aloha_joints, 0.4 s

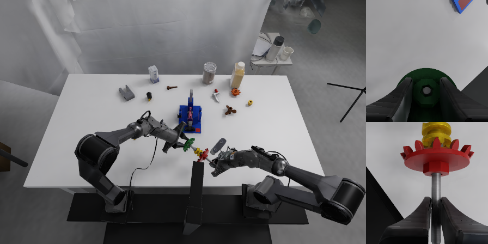R joints 58 60 -21 25 30 -21, 125 -112 98, 21 49 -85, 73 -65 -20, 10. L joints -32 93 -47 -65 40 -20, 229 10 98, 3 -69 -72, 60 -56 56, 26. Camera -173 38 927, 52 -2 -85, -1 -100 2
[-0.557, 1.617, -0.822, -1.135, 0.695, -0.352, 0.25, 1.019, 1.054, -0.358, 0.442, 0.519, -0.373, 0.09]

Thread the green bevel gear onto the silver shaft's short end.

[-0.607, 1.604, -0.811, -1.154, 0.659, -0.374, 0.00, 1.019, 1.054, -0.358, 0.442, 0.520, -0.374, 0.00]
